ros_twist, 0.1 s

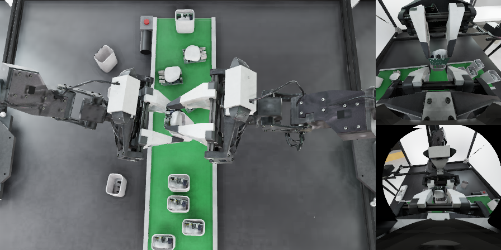R 33 12 213, 6 95 -30, 100 -7 -2, 34. L 35 6 144, -7 -89 -46, -100 8 -1, 42. Camera -155 -24 817, 28 2 -96, 0 -100 -2

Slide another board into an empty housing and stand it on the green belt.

right_twist: {linear: {x: -0.001, y: -0.017, z: -0.062}, angular: {x: 0.00, y: 0.00, z: 0.00}}
right_gripper: {position: 0.000}
left_twist: {linear: {x: 0.000, y: 0.000, z: 0.000}, angular: {x: 0.00, y: 0.00, z: 0.00}}
left_gripper: {position: 0.000}
